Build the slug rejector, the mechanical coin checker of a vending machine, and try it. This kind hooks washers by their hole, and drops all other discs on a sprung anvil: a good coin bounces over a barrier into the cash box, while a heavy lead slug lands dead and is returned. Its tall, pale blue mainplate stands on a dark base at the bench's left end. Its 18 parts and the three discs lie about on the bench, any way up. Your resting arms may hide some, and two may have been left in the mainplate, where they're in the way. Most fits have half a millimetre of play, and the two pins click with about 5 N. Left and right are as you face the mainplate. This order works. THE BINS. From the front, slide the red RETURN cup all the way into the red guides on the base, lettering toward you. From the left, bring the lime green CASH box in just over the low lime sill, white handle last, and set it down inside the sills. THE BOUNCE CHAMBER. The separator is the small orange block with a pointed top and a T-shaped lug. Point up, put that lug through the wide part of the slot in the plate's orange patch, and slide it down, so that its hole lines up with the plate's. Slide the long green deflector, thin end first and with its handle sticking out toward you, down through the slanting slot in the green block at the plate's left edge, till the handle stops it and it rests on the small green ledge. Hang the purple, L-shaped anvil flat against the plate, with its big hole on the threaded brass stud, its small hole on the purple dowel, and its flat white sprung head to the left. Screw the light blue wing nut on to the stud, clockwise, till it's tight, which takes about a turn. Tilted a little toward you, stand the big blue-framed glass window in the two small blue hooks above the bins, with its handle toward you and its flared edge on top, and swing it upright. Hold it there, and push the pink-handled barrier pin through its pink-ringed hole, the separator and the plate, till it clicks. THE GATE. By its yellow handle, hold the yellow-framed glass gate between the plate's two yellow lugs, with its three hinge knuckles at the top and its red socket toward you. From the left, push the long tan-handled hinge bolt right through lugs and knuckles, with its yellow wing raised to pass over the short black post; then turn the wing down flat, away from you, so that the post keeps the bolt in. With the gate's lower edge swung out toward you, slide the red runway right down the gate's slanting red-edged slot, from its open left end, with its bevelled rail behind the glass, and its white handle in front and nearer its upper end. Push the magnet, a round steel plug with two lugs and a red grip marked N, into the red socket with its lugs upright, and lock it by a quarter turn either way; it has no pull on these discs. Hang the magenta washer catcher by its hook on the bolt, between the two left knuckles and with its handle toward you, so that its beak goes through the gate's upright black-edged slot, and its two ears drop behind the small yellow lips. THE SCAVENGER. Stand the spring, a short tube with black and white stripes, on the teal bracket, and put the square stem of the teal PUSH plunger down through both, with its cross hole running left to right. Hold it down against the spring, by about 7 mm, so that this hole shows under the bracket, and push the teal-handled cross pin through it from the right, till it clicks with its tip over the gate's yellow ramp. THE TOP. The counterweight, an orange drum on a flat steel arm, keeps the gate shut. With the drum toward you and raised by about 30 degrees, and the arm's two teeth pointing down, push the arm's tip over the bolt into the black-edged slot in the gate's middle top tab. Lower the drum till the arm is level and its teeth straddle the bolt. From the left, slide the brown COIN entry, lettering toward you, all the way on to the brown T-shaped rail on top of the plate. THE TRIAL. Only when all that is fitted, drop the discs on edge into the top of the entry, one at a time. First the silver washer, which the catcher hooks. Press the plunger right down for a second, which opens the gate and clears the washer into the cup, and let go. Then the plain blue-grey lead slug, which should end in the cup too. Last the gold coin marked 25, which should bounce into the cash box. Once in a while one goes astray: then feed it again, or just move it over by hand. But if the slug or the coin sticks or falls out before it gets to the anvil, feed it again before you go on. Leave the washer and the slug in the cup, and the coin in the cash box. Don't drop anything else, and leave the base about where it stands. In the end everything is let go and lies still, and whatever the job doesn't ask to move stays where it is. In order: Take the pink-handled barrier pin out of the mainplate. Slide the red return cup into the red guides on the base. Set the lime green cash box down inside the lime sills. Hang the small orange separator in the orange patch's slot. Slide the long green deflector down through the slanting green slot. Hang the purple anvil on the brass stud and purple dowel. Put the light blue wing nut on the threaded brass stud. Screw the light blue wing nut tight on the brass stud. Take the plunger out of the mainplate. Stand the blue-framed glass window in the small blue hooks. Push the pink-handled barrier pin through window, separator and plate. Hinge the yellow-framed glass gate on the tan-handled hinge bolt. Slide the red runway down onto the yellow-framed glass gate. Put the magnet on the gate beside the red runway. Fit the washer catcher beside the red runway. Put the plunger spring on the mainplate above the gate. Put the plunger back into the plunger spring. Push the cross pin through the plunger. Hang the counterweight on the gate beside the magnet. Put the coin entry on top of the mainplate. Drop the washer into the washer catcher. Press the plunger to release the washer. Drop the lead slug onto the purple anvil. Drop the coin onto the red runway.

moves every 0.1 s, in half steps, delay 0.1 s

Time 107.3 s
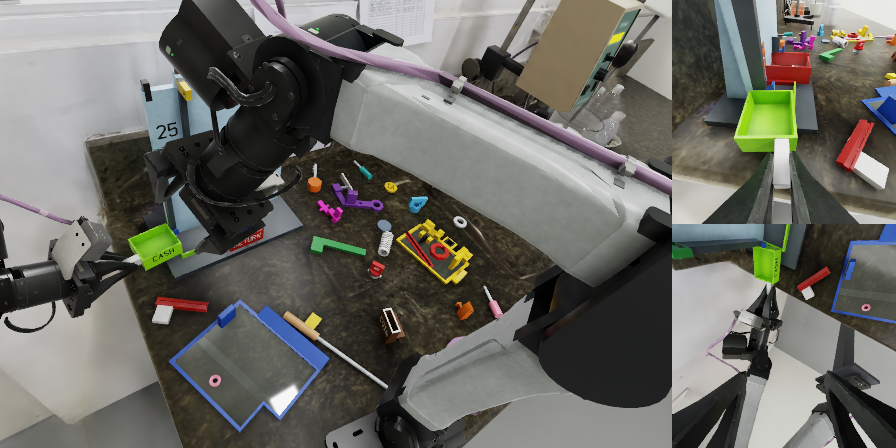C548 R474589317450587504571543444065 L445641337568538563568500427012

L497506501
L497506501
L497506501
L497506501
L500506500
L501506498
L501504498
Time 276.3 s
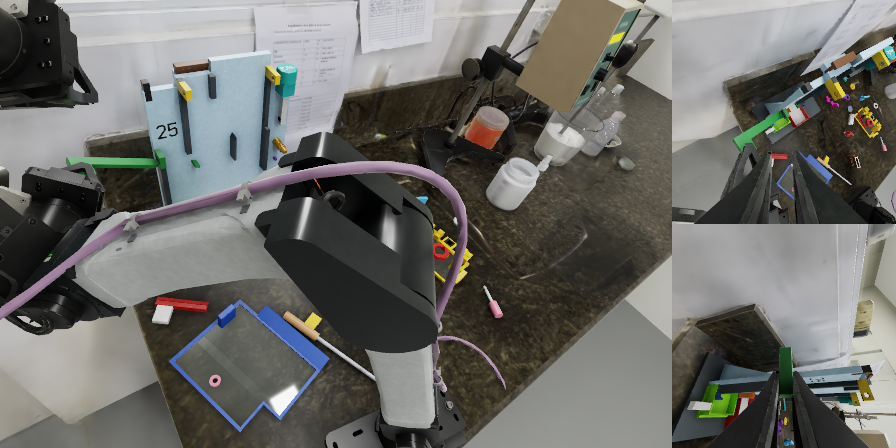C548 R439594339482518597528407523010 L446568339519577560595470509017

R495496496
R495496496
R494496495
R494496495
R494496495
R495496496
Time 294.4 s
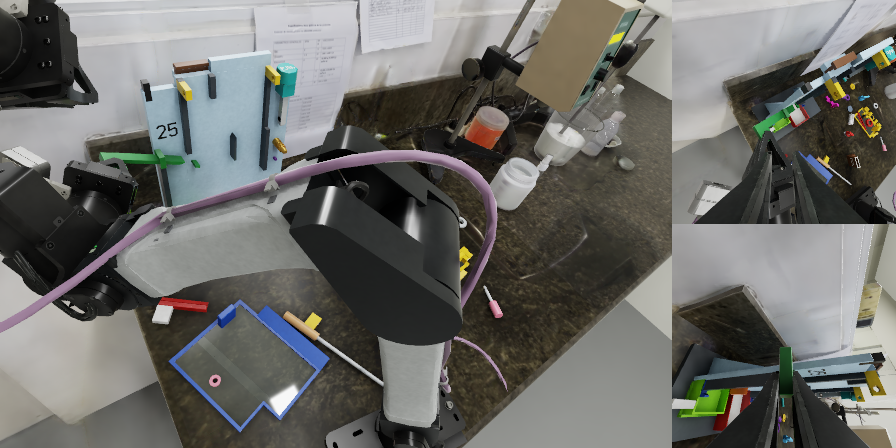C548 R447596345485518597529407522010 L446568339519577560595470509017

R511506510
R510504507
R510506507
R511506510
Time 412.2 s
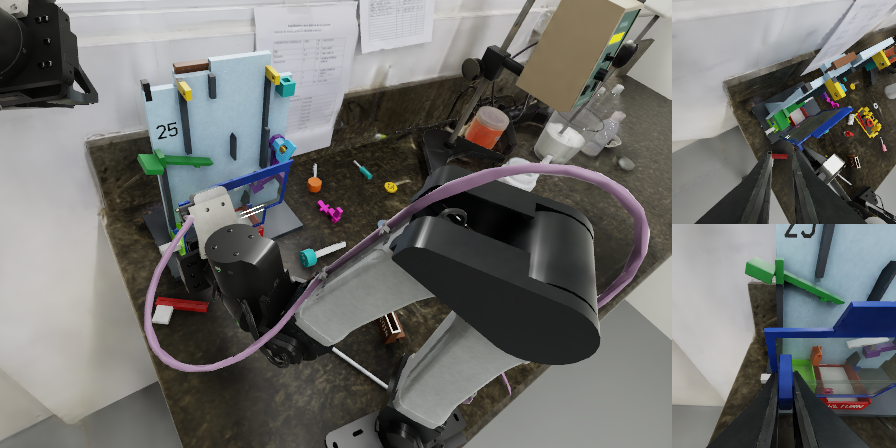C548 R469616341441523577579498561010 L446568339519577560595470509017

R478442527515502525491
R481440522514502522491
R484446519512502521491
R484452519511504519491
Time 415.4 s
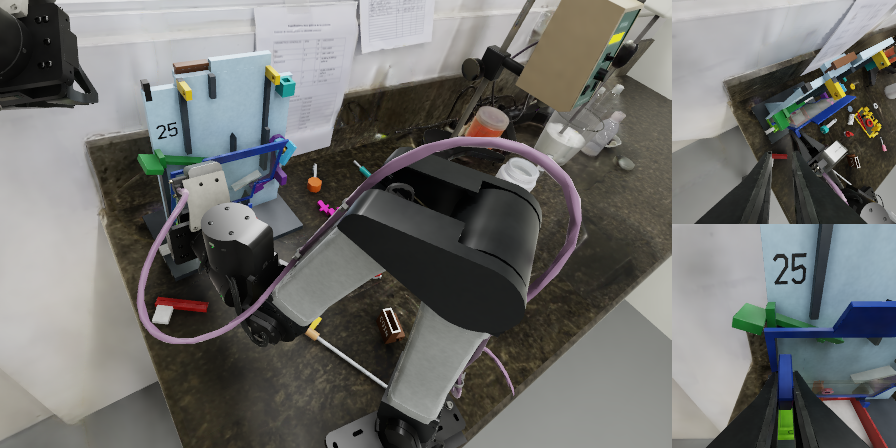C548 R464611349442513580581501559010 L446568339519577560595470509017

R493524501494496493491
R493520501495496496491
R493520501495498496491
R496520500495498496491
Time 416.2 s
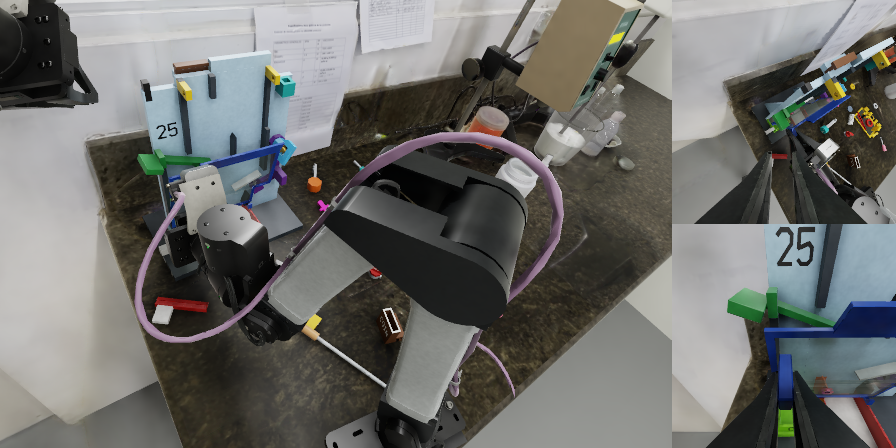C548 R463613349441515579580500560010 L446568339519577560595470509017

hold
hold
hold
hold
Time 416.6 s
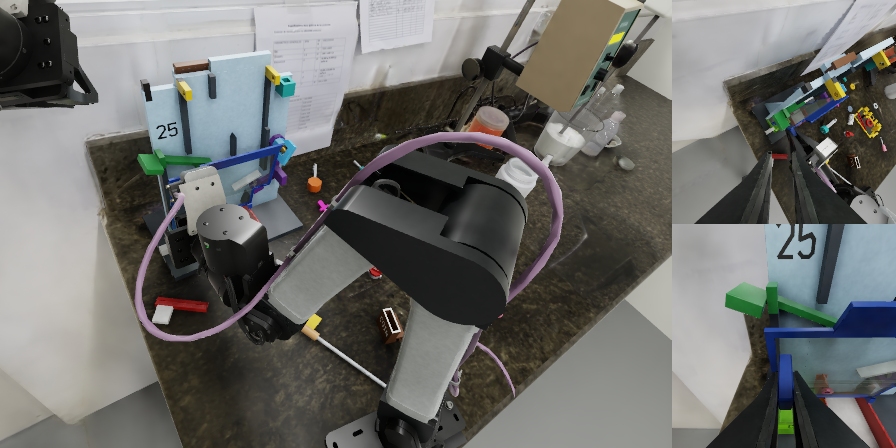C548 R463613349441516579580500560010 L446568339519577560595470509017

hold
R499504502
R500510504498500499491
R500512504
R500510504
R502508501
R500506500
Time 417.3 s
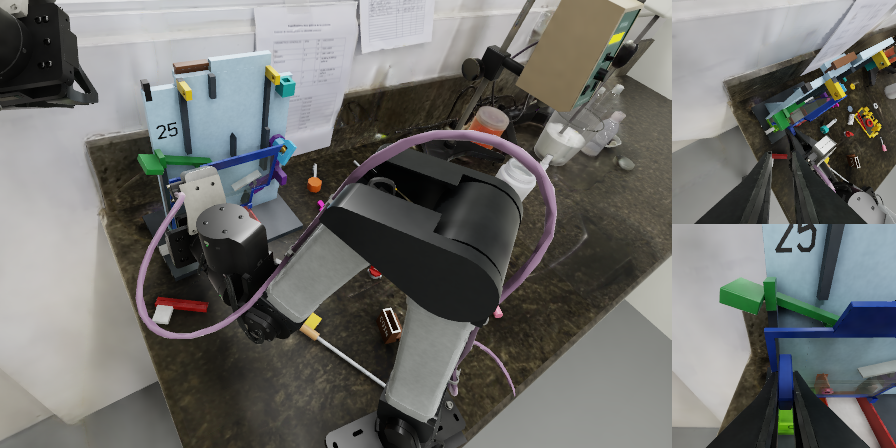C548 R463614350441517579580500560010 L446568339519577560595470509017

R500504500
R500504500
R502504501
R502504501
R500504500
R500508500497500496491 L493504514513506501500
R502510501494500495491 L488506530524512500500
R499510502492500494491 L474522536531516499500
R499508502493500492491 L466522539538518498500
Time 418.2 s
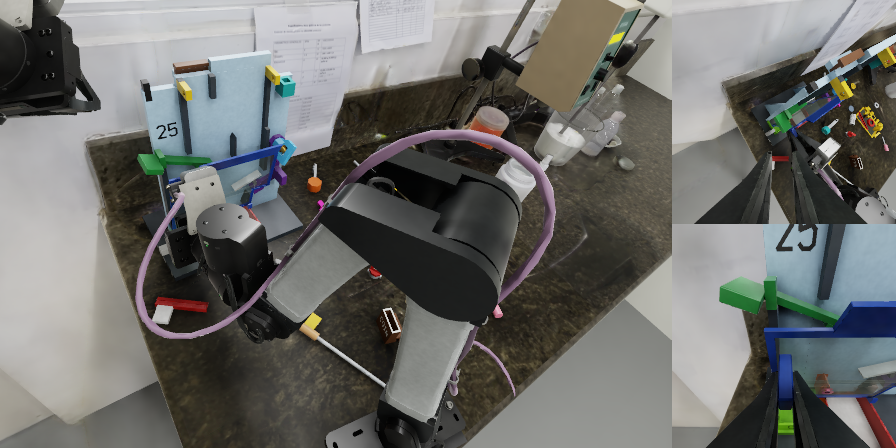C548 R463615350441517579580500560010 L444573341521576562595469506017

R501508503492500494491 L465524537543518498500
R500508504490500493491 L470524537545518499500
R500506504490500493491 L477524535545520499500
R500506504490500493491 L479524536545520499500
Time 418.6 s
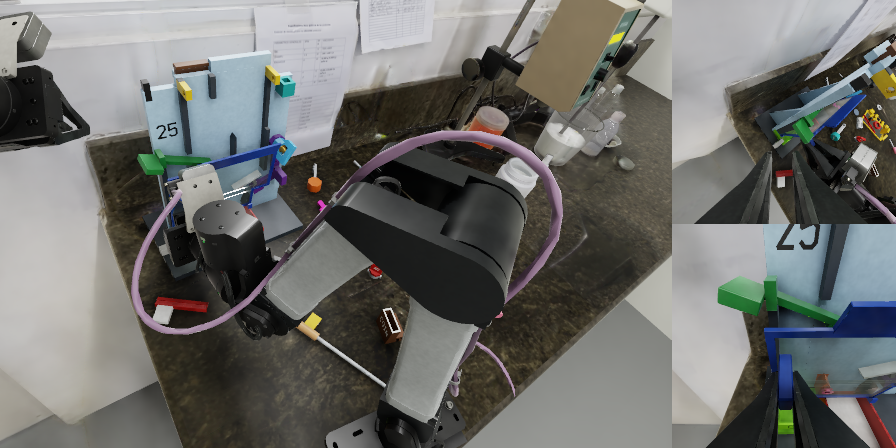C548 R463614350441520579580500560010 L438585343527568569594465498017

R500508504490500493491 L484524534545518499500
R500506504490500493491 L487524532545518499500
R500506504490500493491 L495524529543518498506
R500506504490500493491 L497524530542516500506
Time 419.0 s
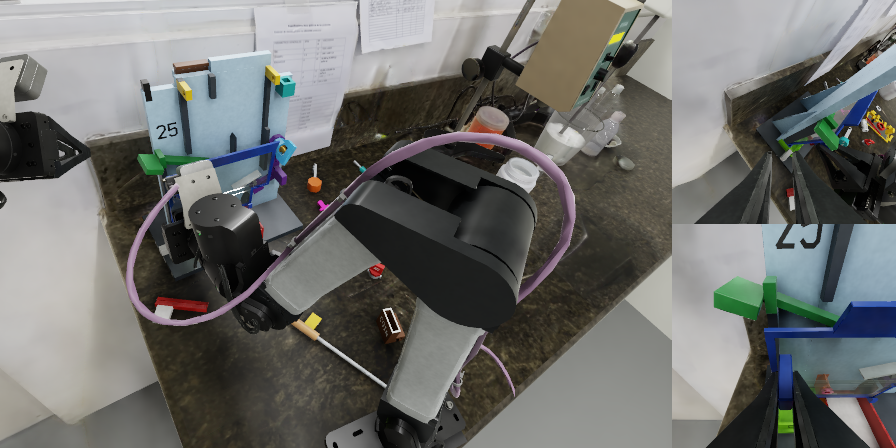C548 R462614351442523578580500560010 L435596346533557575592463488019

R500506504490500493491 L502528529540516499509
R500506504490500493491 L503538528536516499506
R500506504490500493491 L506542525534514498509
R500506504490500493491 L510540522534514498506
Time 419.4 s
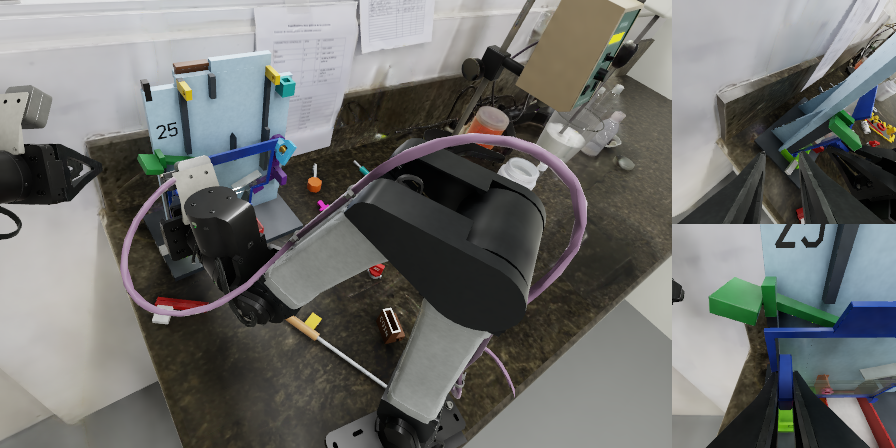C548 R462614351442526577580500560010 L435604348538546580590463478030

R500506504490500493491 L513536519532514497509
R500506504490500493491 L516532518532512497506
R500508504490500493491 L519530516530512497509
R500508504490500493491 L523532513529510496506
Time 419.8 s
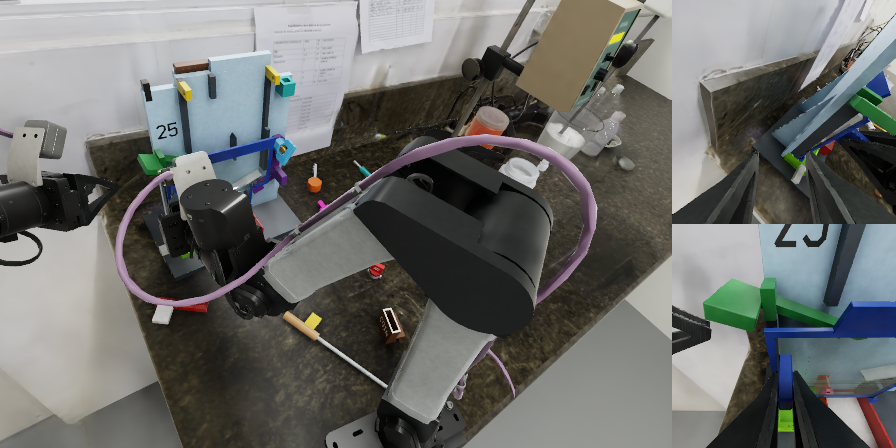C548 R461614352443529577580500560010 L437614350542537583589465470042

R500508504490500493491 L528530511529510496509
R500508504490500493491 L532530511529510496506
R500504504492500494491 L538528509529512496509
R497500505493500497491 L539528507527512495506
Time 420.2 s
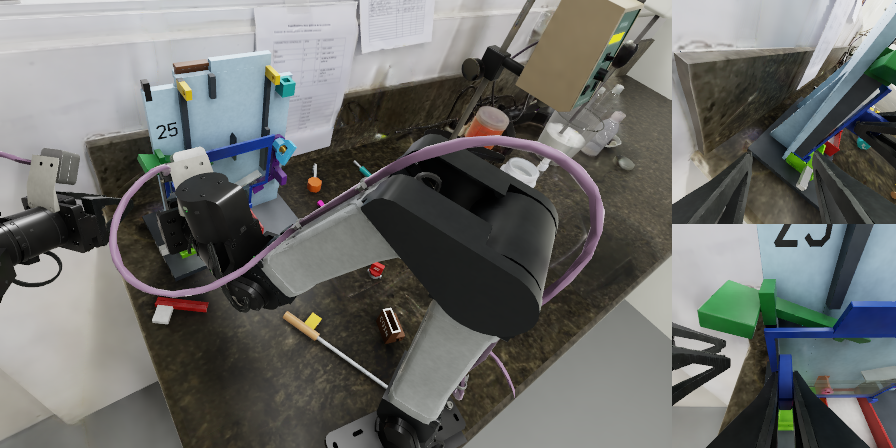C548 R461614353443532576580500560010 L441622351546529584587466464053

R500500504495500497491 L540528503524510496507
L541530502522510495500
L541530502518508495500
L536528504515508496500
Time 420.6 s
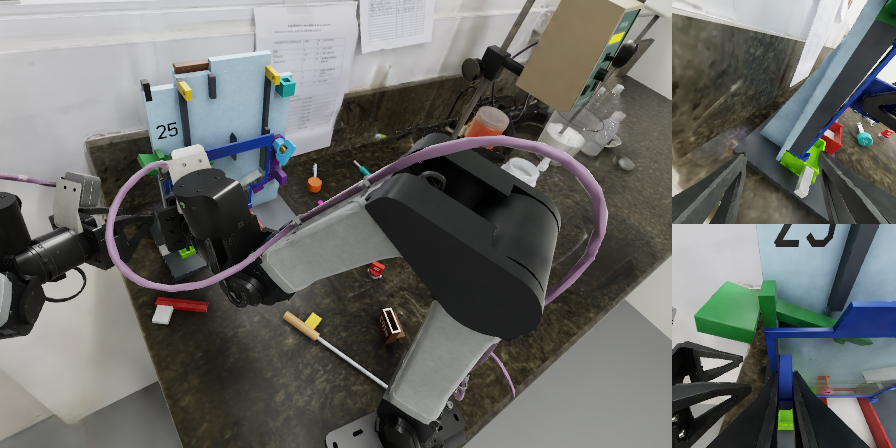C548 R461614353444533576580500560010 L446630351550522584585467458060

L526516501511506496500
L522510506508504497500
L517508510506502496500
L519514511
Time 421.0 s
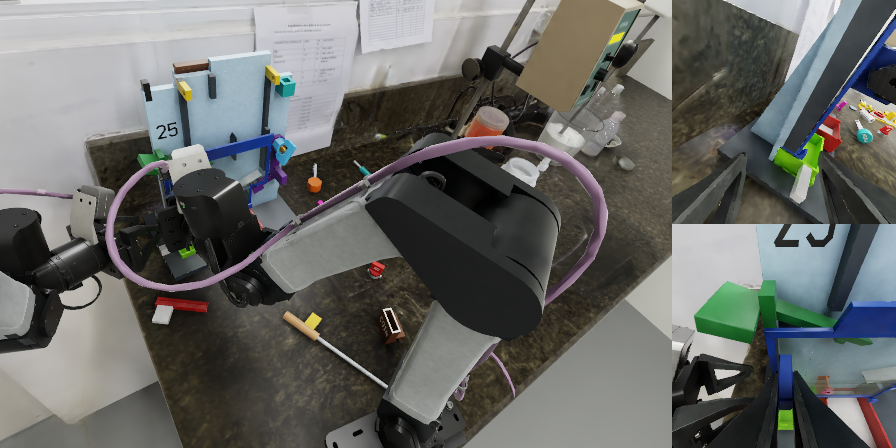C548 R461614353444533576580500560010 L450634352552518583583467455060

L513510510
L509504513
L509500518
L510502520503500499500
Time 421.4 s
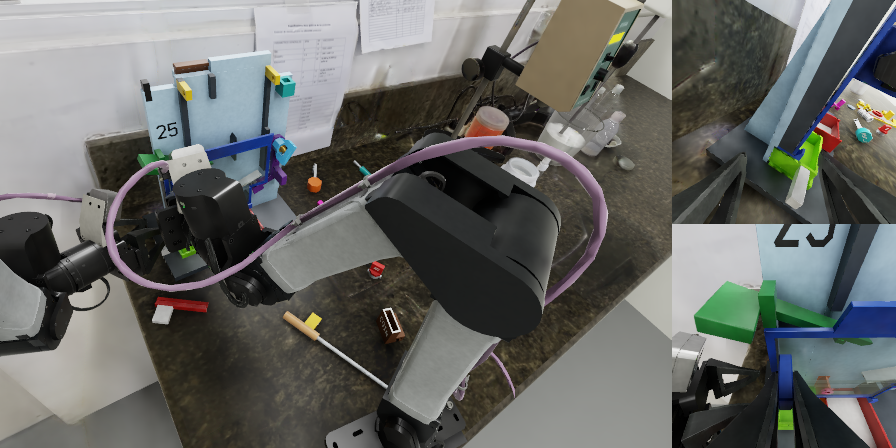C548 R461614353444533576580500560010 L451634353553518583583466455060

L514506518
L513508515
L508510511
L506512507
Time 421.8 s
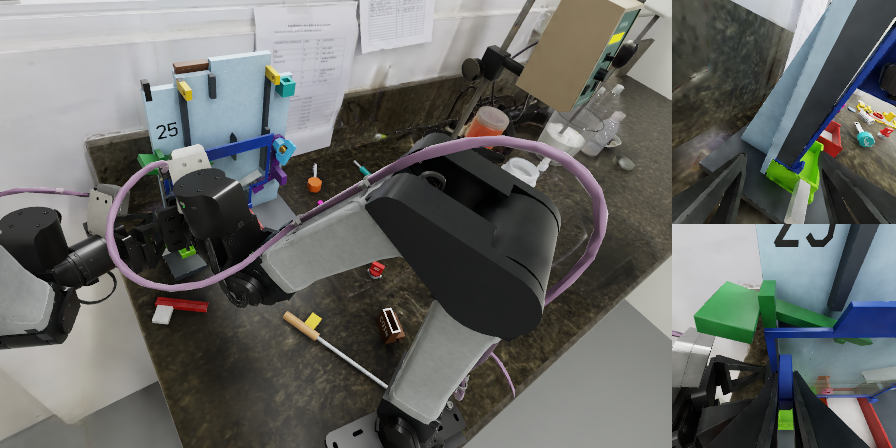C548 R461614353444533576580500560010 L453634355554517583582467454060

L502512505
L500510504
L500508504
L501508503
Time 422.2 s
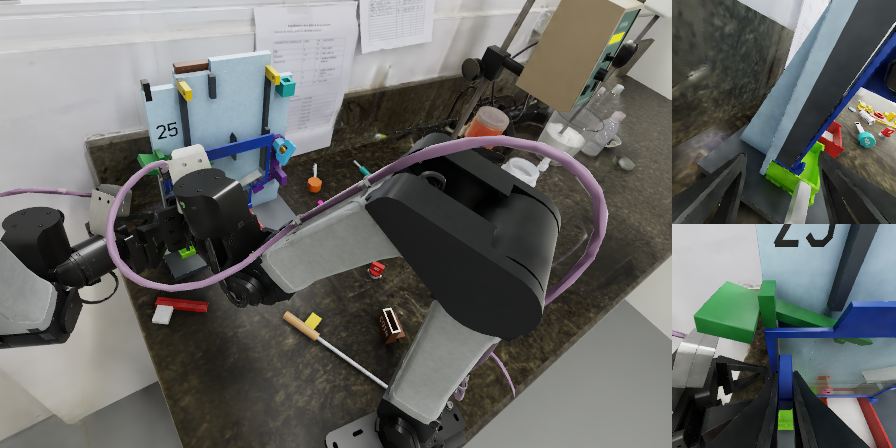C548 R461614353444533576580500560010 L453635355553517583582467454060

L501506503
L502504501
hold
hold
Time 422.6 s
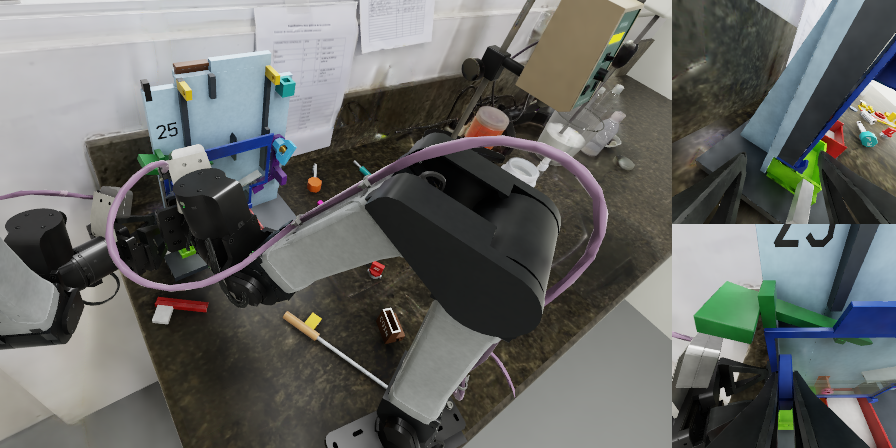C548 R461614353444533576580500560010 L453636355553518583582466455060

L499496502
hold
hold
hold
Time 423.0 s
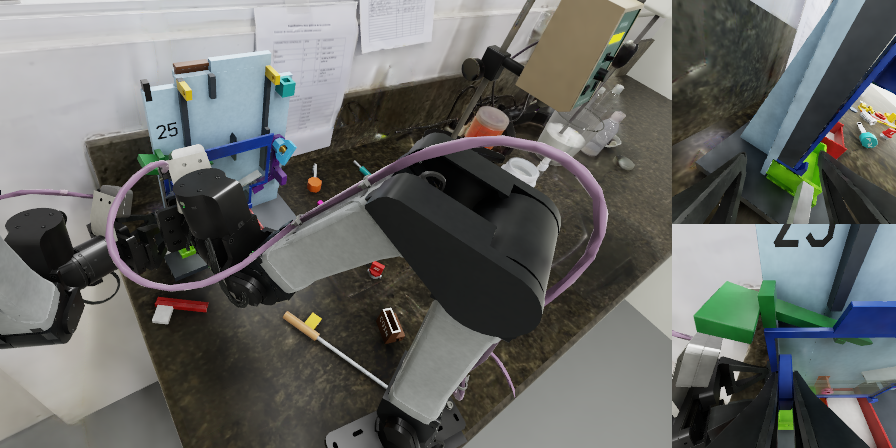C548 R461614353444533576580500560010 L453635356553517583582466454060

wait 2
L499502502499502502500
L497504505
L495504511
L492506512
L495508506
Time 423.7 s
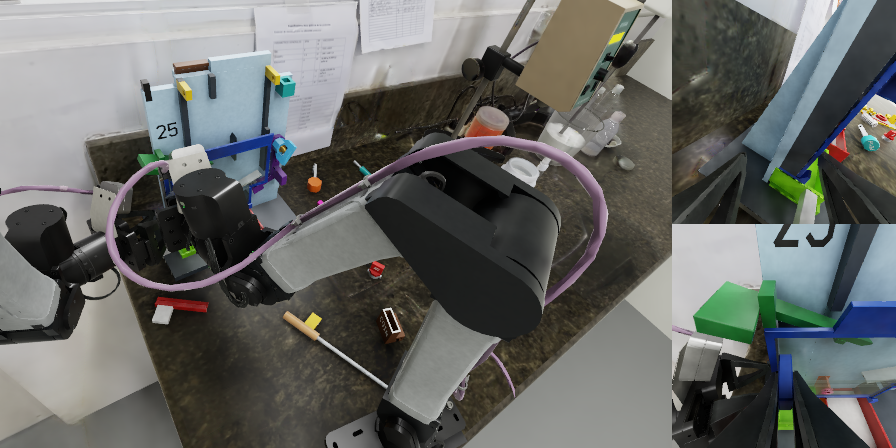C548 R461614353444533576580500560010 L453634357554516583582467453060

L496508503
L496508500
L496508500
L496508500
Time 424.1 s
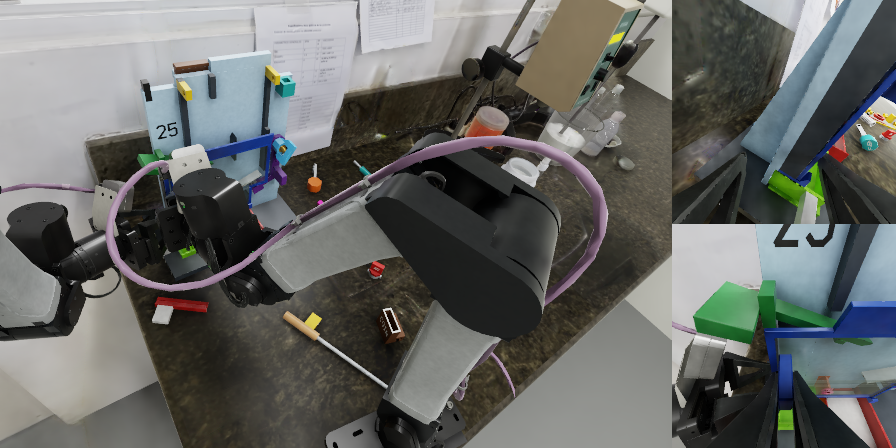C548 R461614353444533576580500560010 L454635358555516582581466453060

L496508500
L496508500
L496506500
L496504500
L496502500
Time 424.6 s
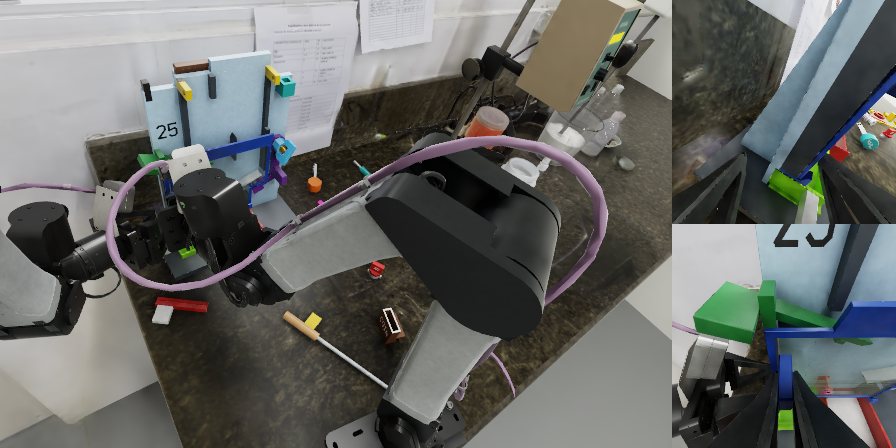C548 R461614353444533576580500560010 L454635358555518582582466453060

L496500500
L496498500
L496498500
hold
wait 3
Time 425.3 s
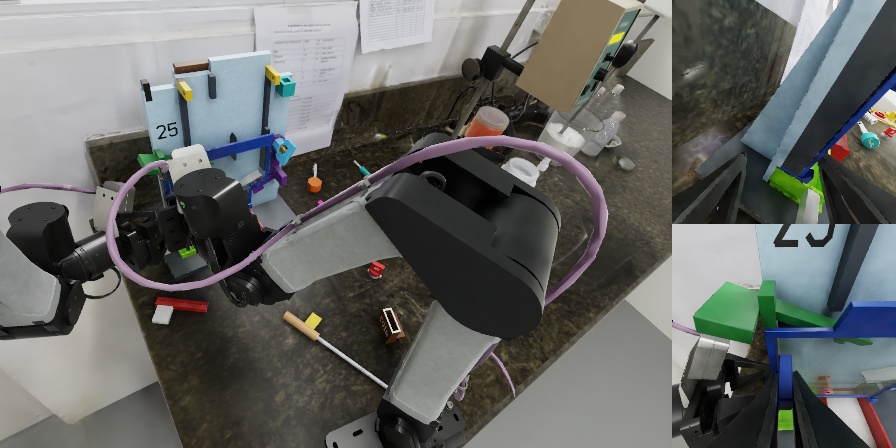C548 R461614353444533576580500560010 L453636358555518582582466453060

hold
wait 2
R501500503496500498516
R501500503496500498516
R502502501496500498513
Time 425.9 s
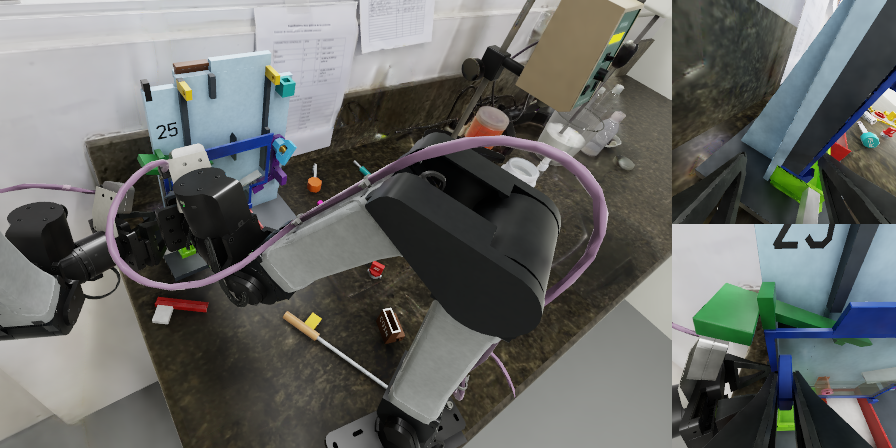C548 R460612354443532576580500559025 L453636357555518582581466453060

R504512495495500496500
R506516492495498496500
R505514494495500496500
R515508483
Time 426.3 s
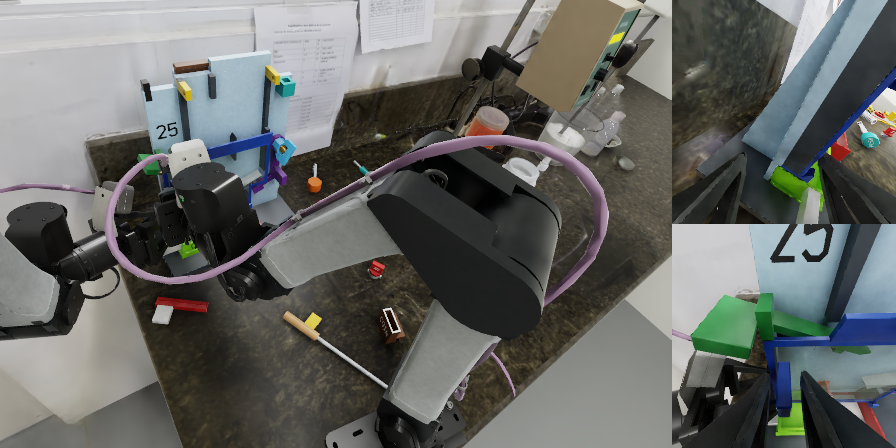C548 R460613354443533576580501560025 L453636357555518582581466453060

R525504474496502494500
R532498469498502495500
R535492468501502494500
R540500470500500491500
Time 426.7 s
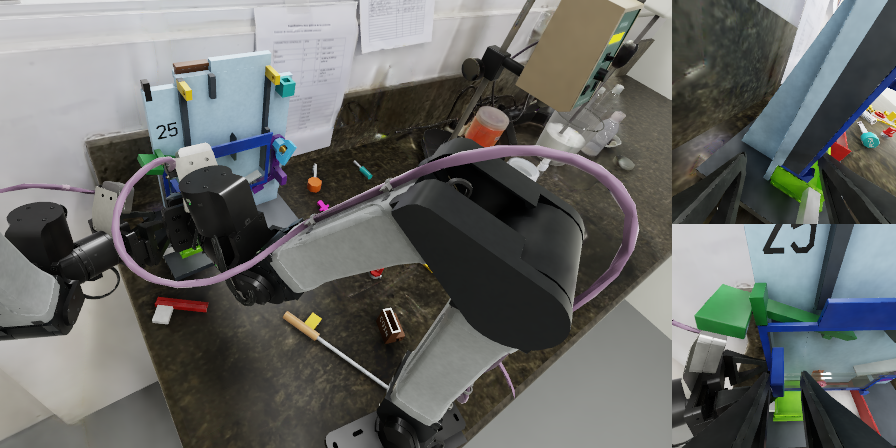C548 R464612351444535575580500559025 L453636357555518582581466453060

R546506473498502486500
R562512481497502479500
R578512488498504475500
R593518495497502470500
